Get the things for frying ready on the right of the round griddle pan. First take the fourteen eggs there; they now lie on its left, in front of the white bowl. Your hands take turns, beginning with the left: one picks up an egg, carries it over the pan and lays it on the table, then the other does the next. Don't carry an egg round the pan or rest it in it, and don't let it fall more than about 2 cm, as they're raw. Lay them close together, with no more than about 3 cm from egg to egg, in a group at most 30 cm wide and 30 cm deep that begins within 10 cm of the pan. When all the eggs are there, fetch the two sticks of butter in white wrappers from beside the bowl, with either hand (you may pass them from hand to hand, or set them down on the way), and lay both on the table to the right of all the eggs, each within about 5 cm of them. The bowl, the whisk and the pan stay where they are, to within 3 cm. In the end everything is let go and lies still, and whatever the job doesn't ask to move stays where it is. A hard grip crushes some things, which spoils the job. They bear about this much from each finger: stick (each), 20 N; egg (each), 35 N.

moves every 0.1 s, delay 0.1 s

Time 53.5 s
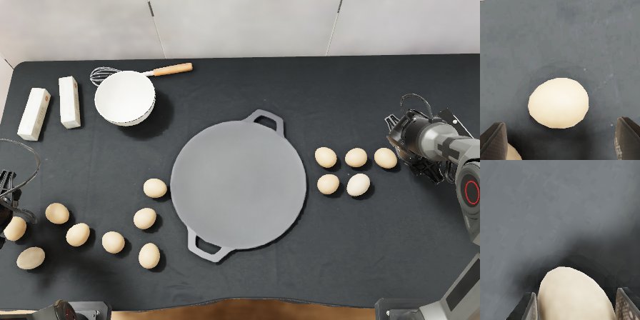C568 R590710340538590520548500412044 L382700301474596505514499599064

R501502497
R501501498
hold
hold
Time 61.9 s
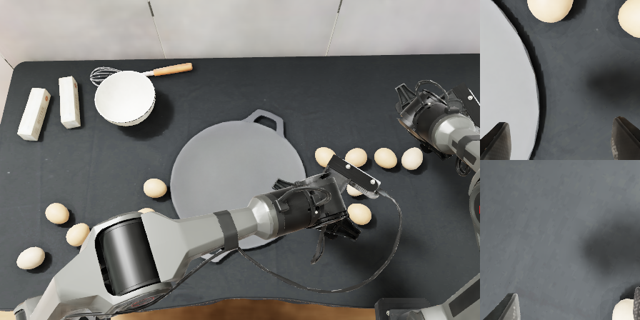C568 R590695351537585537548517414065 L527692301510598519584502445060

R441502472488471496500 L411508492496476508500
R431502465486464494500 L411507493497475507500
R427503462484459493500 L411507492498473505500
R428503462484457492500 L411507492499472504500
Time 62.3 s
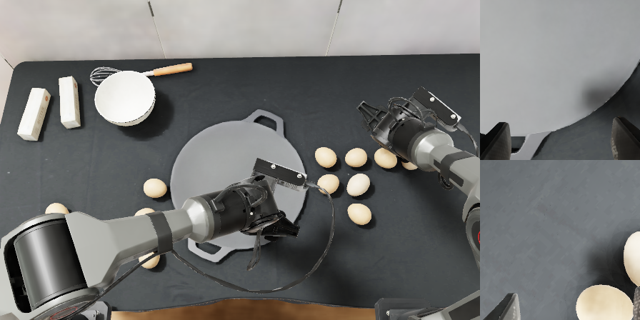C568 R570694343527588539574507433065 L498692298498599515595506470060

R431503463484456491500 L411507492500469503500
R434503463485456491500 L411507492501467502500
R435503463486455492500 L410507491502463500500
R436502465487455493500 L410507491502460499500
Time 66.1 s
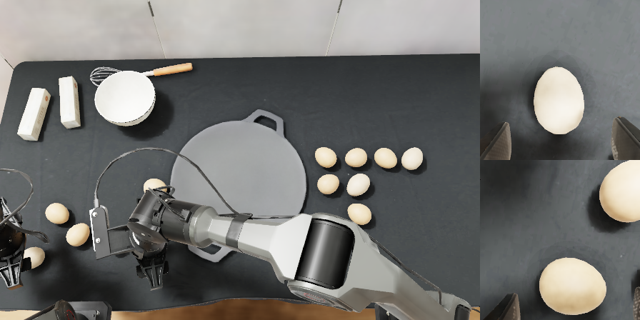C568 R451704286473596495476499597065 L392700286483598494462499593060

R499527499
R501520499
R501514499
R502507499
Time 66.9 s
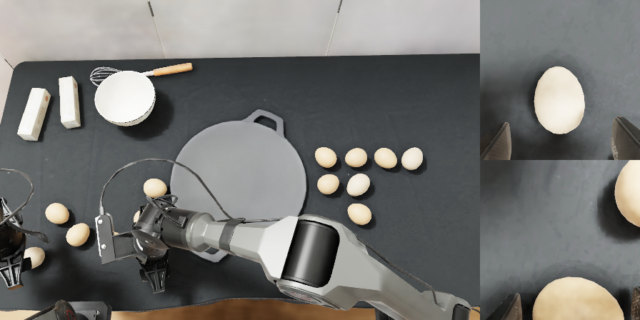C568 R451713285473596495476499597061 L392700286483598494462499593060

R502499501499500499489
R502499501500500499489
R502499501500500499489
R502490501500501499489
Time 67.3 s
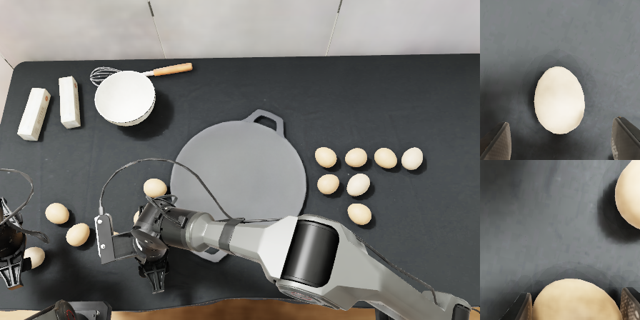C568 R450713285473596495476499597049 L392700286483598494462499593060

R501482501500501499494
R507469507500502499494
R513458513501503500494
R528457522501506501505
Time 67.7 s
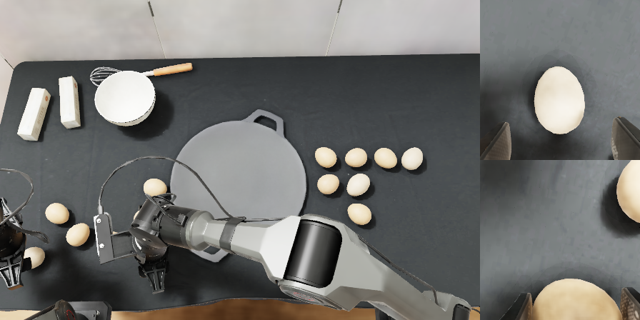C568 R452708285475597493476500597049 L392700286483598494462499593060

R542462529501508501500
R561476537500512499500
R571486542499514498500
R576493543499516498500
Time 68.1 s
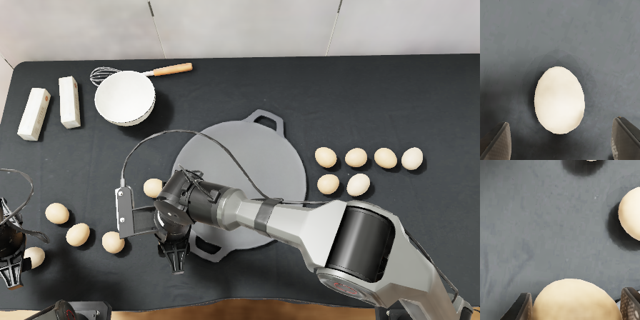C568 R466697294475597496485500599049 L392700286483598494462499593060

R577496542499517498500
R578497539500518499500
R579497536500519500500
R580498532501520501500
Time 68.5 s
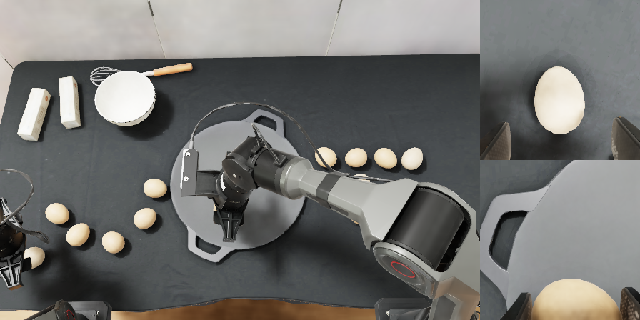C568 R492696307478597499505502600049 L392700286483598494462499593060

R581498530502521502500
R582498526503522502500
R583498524504523501500
R584499520504525501500
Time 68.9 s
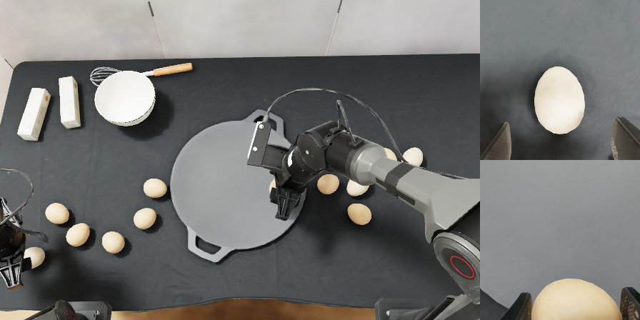C568 R520695317477597506530501595049 L392700286483598494462499593060

R585499517504527501500
R586501513504528500500
R586503509504529499500
R583510504501529498500
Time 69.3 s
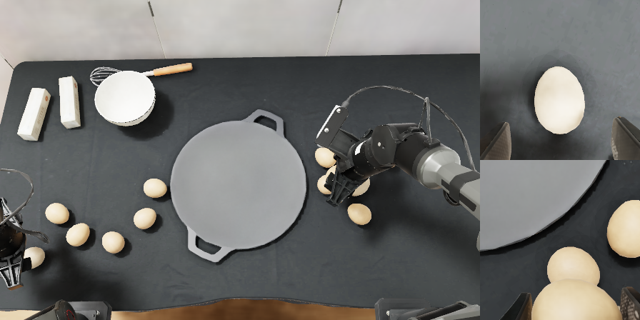C568 R548696322480597516558498581049 L392700286483598494462499593060

R579517500498528498500
R561525498497521499500
R544531496496513500500
R524533496497506500500
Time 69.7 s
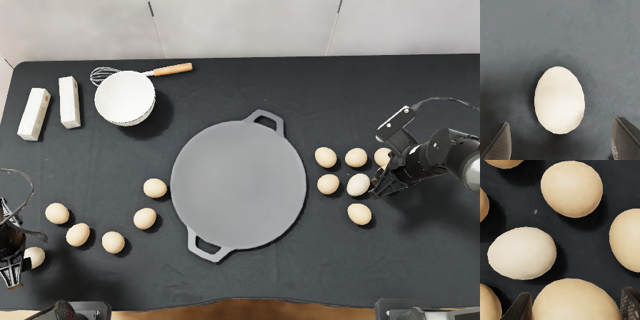C568 R572701323487597519579498561049 L392700286483598494462499593060

R511531496
R503523498
R500516500500500500500
R500508500
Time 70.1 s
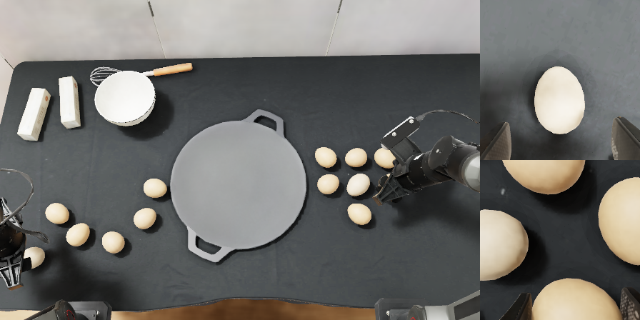C568 R575710323488598518581499559049 L392700286483598494462499593060

R500504498
R500503497
R501503497
R501503497
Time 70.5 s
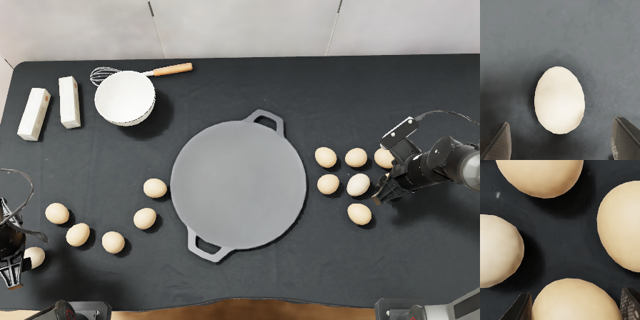C568 R575711323488597519581499559049 L392700286483598494462499593060

R500503496
R500502497
R500501498
hold
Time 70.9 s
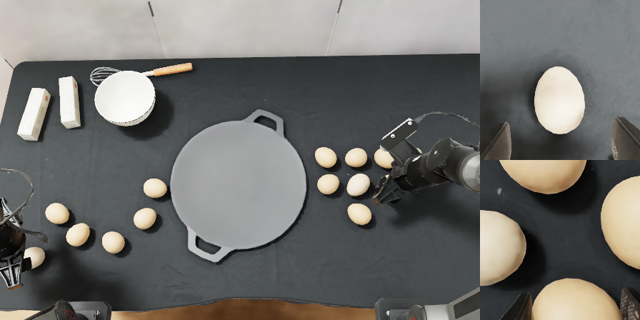C568 R575711323488598518581499559049 L392700286483598494462499593060

hold
R501493501500500500514 L499507498499500500494
R502485502501500500510 L499514496499500499494
R501470502502501500500 L498523496
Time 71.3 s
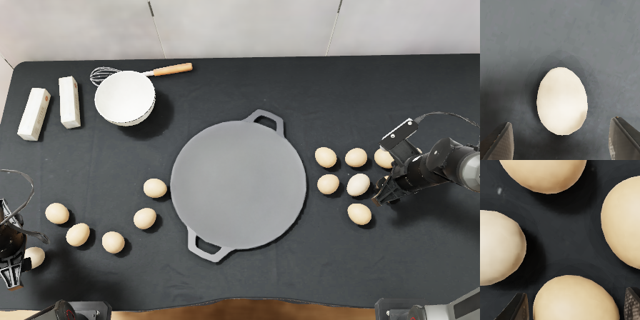C568 R575711323488598518581499559057 L393701285484598493463501593055

R502457502502502500500 L497528498
R500457508500504502500 L496527500
R498461513498506503500 L497525501
R497474526492508504500 L498518502
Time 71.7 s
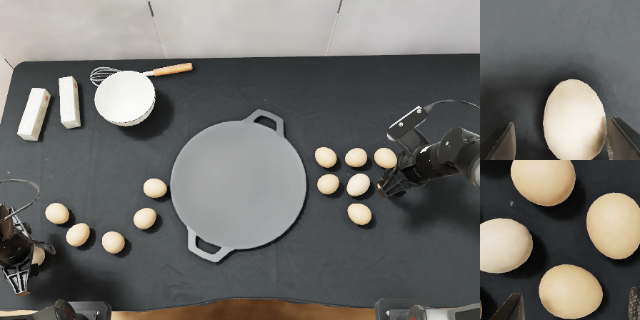C568 R575700324487597520582500557059 L392709284485598492463502593054

R496483538487508504500 L498513502
R496494542485507503500 L498507501
R495501538485506502500 L499503501
R496502527489504501500 L499501502501499500494
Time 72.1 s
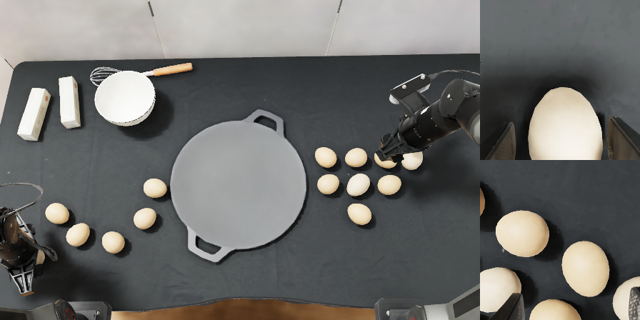C568 R574695338484598510587510549059 L392713285484598493463501593054

R497501519493502500500 L498500504501499500494
R498499509496501500500 L498500503501499500489
R499498504 L498499503501499500489
R500497500 L498499503501499500489
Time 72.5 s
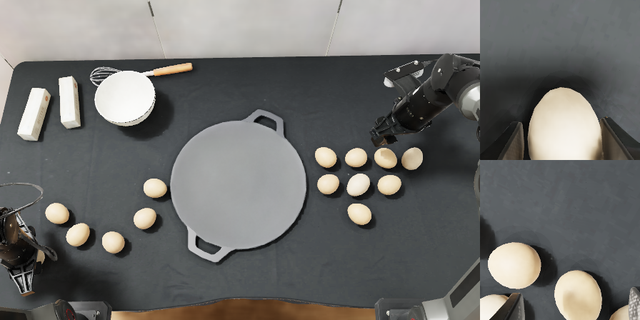C568 R573696344483598503588514545059 L392713285484598493463501593043

R500497500 L498499503501500500489
R500497500 L498499503501499500494
R500497500 L498499503501499500494
R500498501 L498492503501499500494
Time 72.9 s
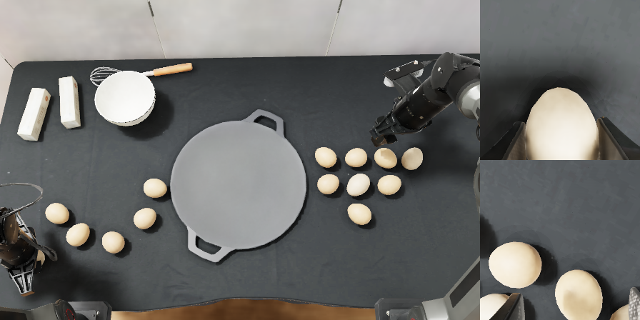C568 R573696344483598502588515545059 L392713285484598493463500593041

L499485503501499500505
L505472503502502501500
L511462504503505502500
L526463509507518503500
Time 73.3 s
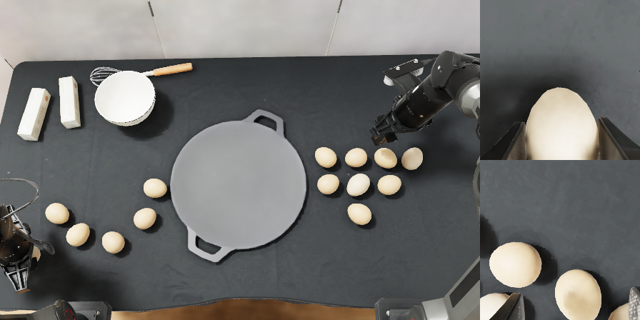C568 R573696344483599502588514545059 L392707286483598496464498593041

L537468514510530504500
L547479517508539502500
L552487515504543501500
L555493515499545501500
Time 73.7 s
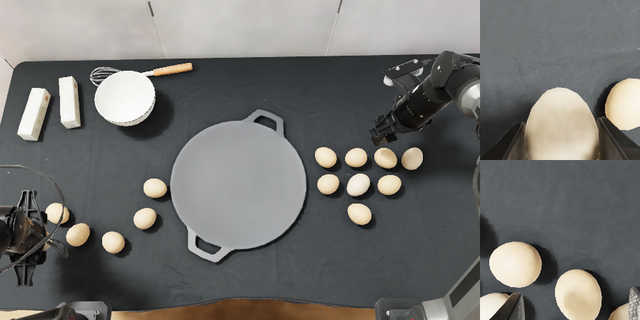C568 R573696344483599502588514545059 L404697292480597512498487599041

L556495514495546501500
L558496515493546502500
L559497517491546502500
L563498516491546503500
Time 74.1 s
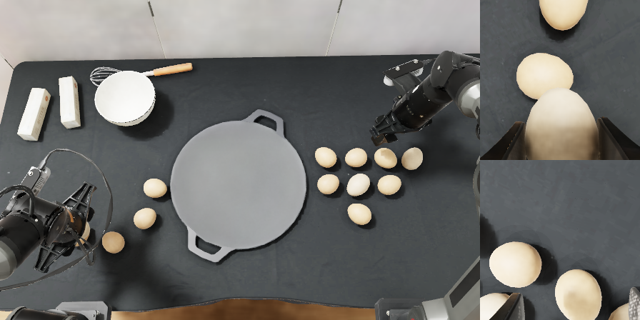C568 R573696344483599502588514545059 L422695297487598516549492587041

L566499515491546504500
L570499514491546504500
L573499514492546504500
L579499512493546504500
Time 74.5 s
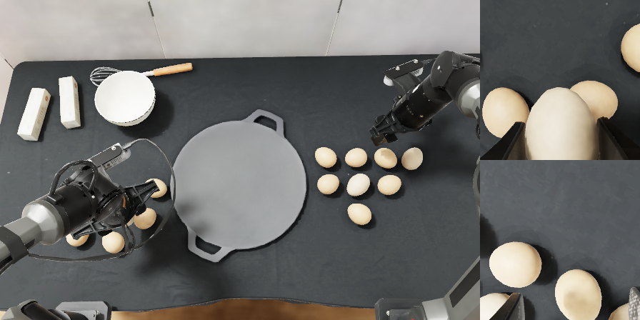C568 R573696344483599502588514545059 L444695303490599512587502550041

L583498511493546503500
L585498509495544502500
L585498507496543501500
L586498504497541500500
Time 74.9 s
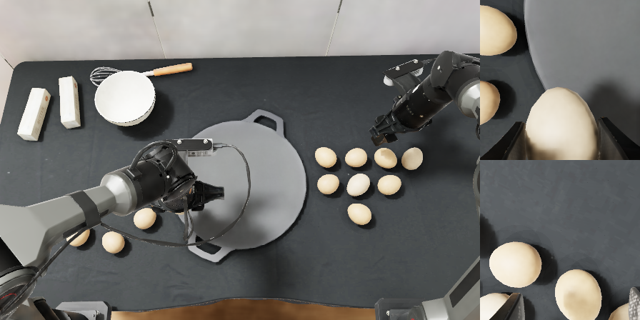C568 R573696344483599502588514545059 L472695308493599510600507499041

L586498502498540499500
L587498499499537497500
L587498497500536496500
L587499494501533494500
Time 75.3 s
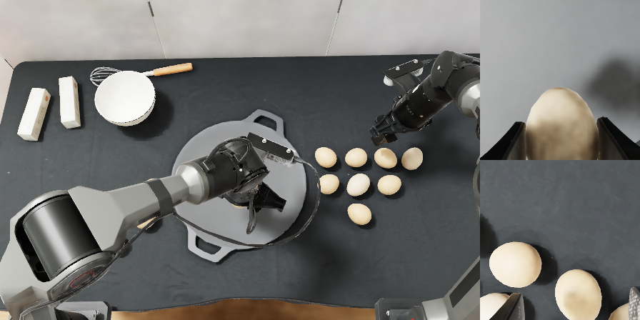C568 R573696344483599502588514545059 L501695311500599510590505456041

L587499492502531493500
L583506488503528493500
L579512484502526494500
L560521484501518496500
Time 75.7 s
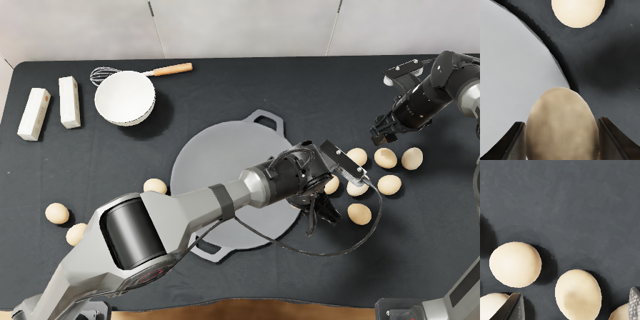C568 R573696344483599502588514545059 L529698310510599511570501428041

L544526486500512497500
L523528491500505499500
L511527495
L506517501
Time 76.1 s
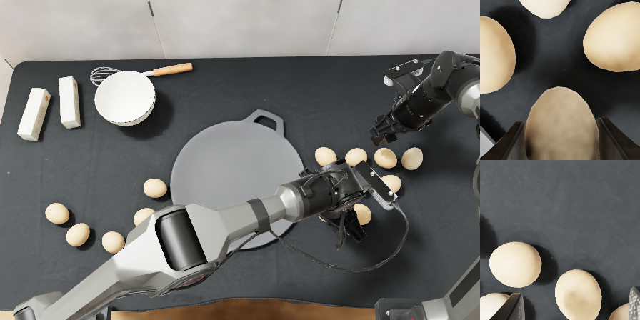C568 R573696344483599502588514545059 L541708306512599509560500420041

L506508506502499497500
L505501505502499497500
L504498503501500497500
L503498502
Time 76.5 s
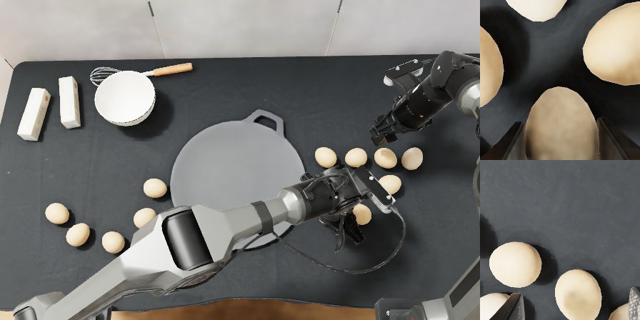C568 R573696344483599502588514545059 L542712306513599509560500420041

L503497502
L503496502
L503496501
L503497501
L502497501
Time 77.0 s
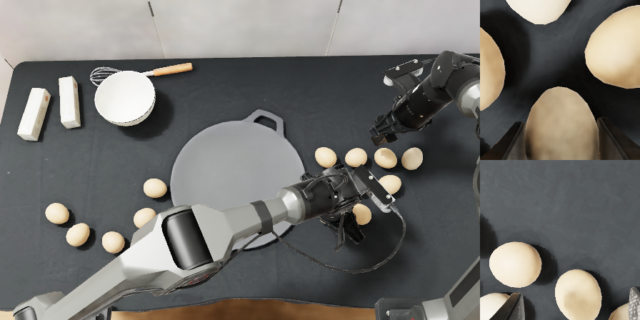C568 R573696344483599502588514545059 L543712307513599510560500420041

L501497500
L500498500
L500498500
L501498500
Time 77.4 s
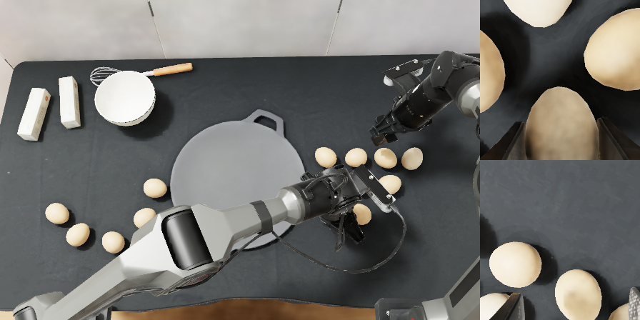C568 R573696344483599502588514545059 L543712307514599510560500420041

hold
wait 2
L501490500501500499514
L502480499501500499510
L501467500501499498500
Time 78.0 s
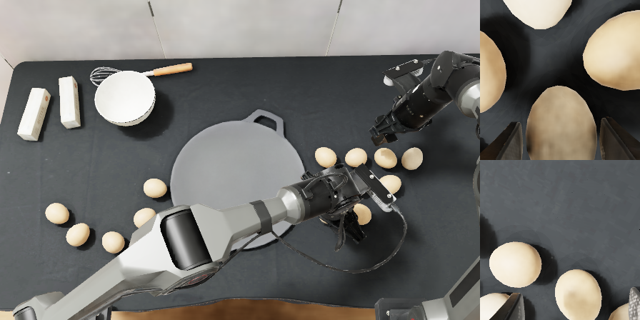C568 R573696344483599502588514545059 L543711307515598510560499420049

L499459500501498499500
L486465500501496500500
L474473500500494502500
L451484499499490505500
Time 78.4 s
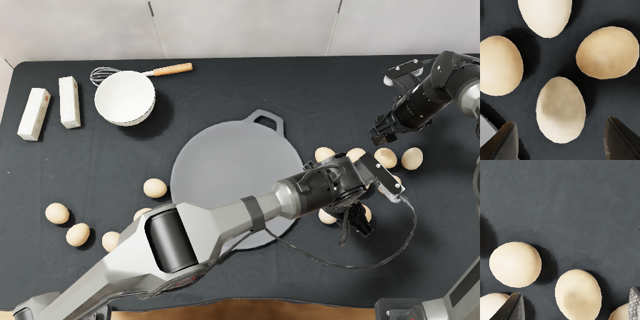C568 R573696344483599502588514545059 L542697307518598512561498421051

L434492501498486508500
R494499498500498500494 L421498504499482509500
R488498497500496500494 L416501505499480509500
R472497494500491500500 L414504505500477507506
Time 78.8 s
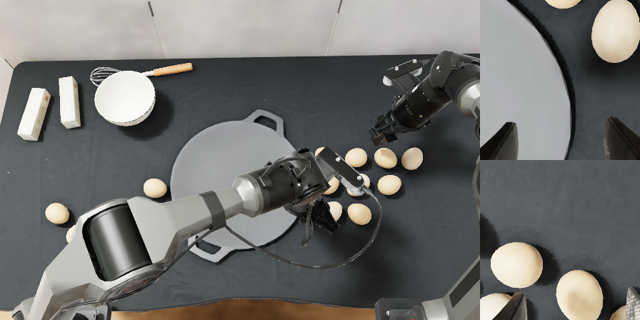C568 R572696344483599502588514546055 L521693306508599511572502431051

R459497491500488500500 L414506504501476506506
R441497486500482500500 L414506504502474504500
R429497483500478501500 L415506503503473503500
R422497482501476501500 L415506503504471501500
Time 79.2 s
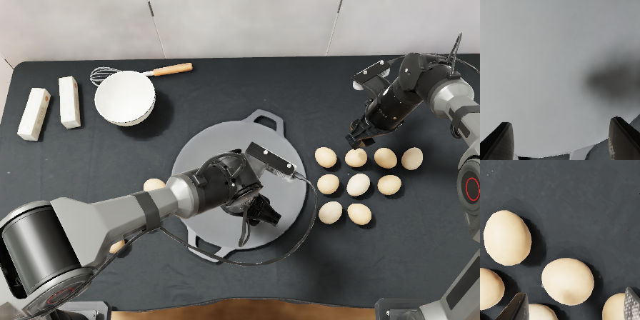C568 R557695342483599499579514560054 L492693306499599513588507453056

R420497482502475501500 L415506503505469500500
R419498483503476502500 L414506503506466499500
R418499484503476502500 L414506503506464498500
R418499484504477503500 L414506502507462497500
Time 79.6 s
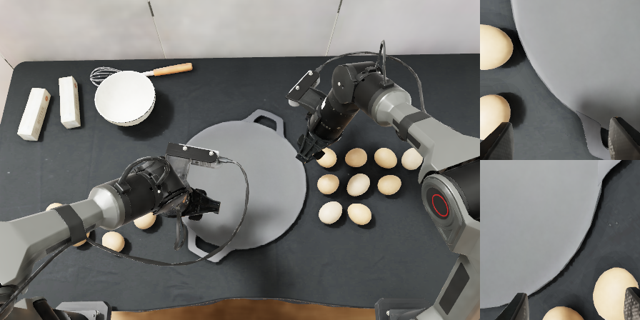C568 R530694336482598496558514580054 L464693307495598517599507489056

R418499484505478503500 L414506501507459496500
R418498484506480504500 L416506501507457497500
R418499484506481505500 L418506500507456497500
R418499485506482506500 L421507500506456498500
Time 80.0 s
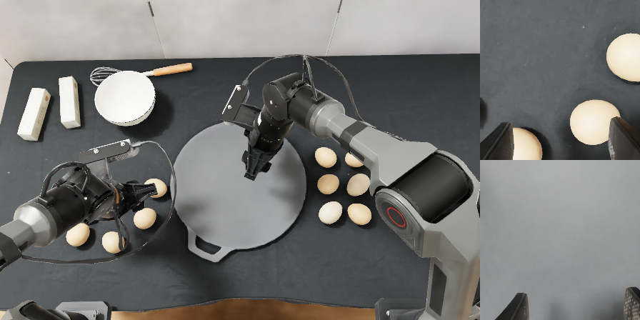C568 R502694331480598497534510593054 L435694307490597522593501537056

R419499485507483507500 L423508499504457499500
R419499485507485508500 L432509499502462500500
R420500484507486508500 L441511498500467500500
R430503486506488508500 L459514498497477501500
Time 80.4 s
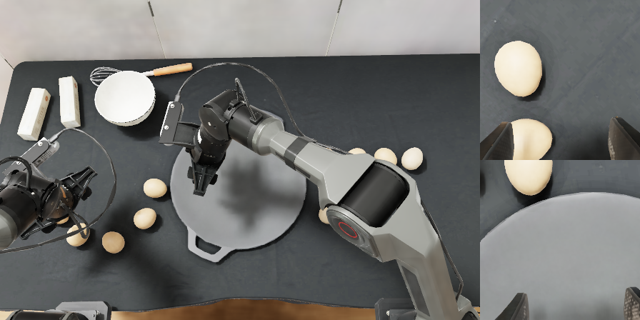C568 R474695325472596500514504599054 L411695308481596521565496576056

R441505488505490507500 L473515500495486501500
R462507493503494504500 L487511500496494500500
R477508497502497503500 L494507499497498500500
R490505499 L498505498
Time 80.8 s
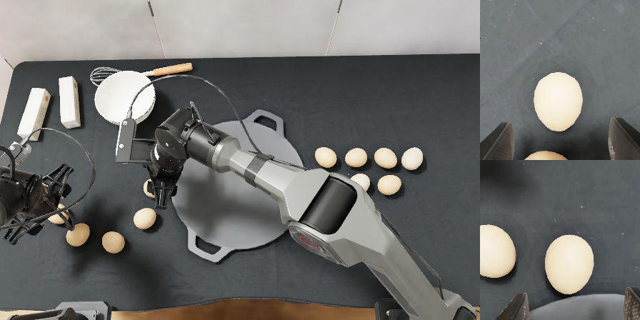C568 R455698321466594501503500600054 L403699307478596515551498586056

R496501501 L500504498
R497498502 L500504498
R496496503 L500504498
R497496503 L500504498
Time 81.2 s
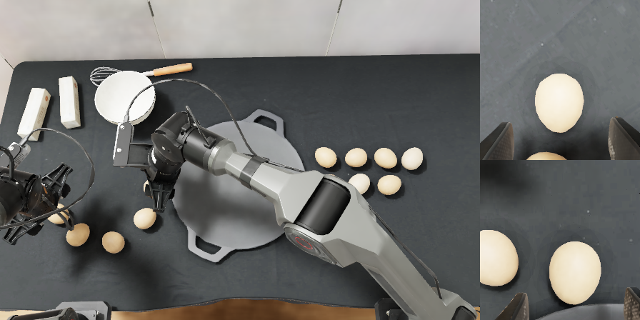C568 R454700321466594501503500600054 L403699307478596515551498586056

R497497502 L500504499
R499498501 L499502499
hold
hold
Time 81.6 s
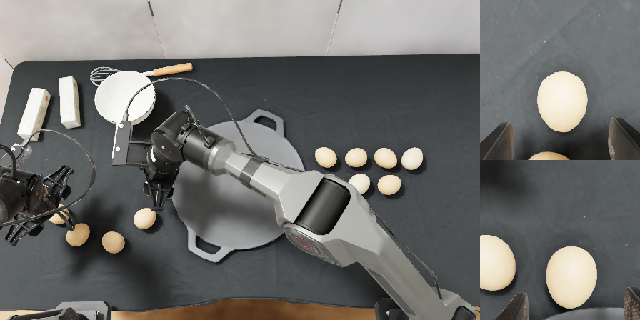C568 R454699321465594502503499600054 L403700307478597513551500586056

hold
R496505500
R493511501
R491520501
R490529499
